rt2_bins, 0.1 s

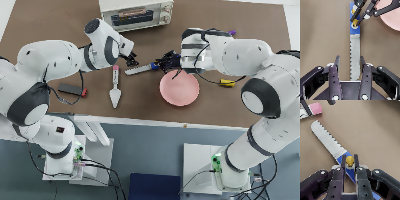R 434 -16 40, 27 75 -60, 94 -34 0, 15. L 414 96 80, 16 -42 -89, -94 -34 -1, 43. Camera -223 -1 1111, 38 1 -92, 7 -100 2

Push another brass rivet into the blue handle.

0 128 128 128 128 128 128 255 128 128 128 128 128 128 128
